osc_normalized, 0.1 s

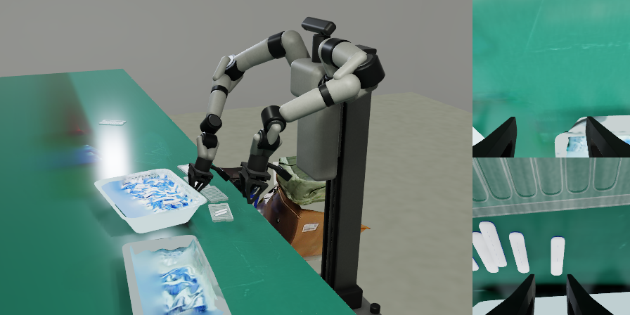R 429 -77 33, 36 1 -93, -2 100 0, 21. L 357 294 160, 26 -1 -97, 7 100 1, 47. Camera 885 1717 839, -31 -89 -34, -95 33 0

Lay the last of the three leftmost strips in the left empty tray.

[-0.003, 0.003, -0.007, 0.000, 0.000, 0.000, 0.53, 0.000, 0.000, 0.000, 0.000, 0.000, 0.000, -0.06]
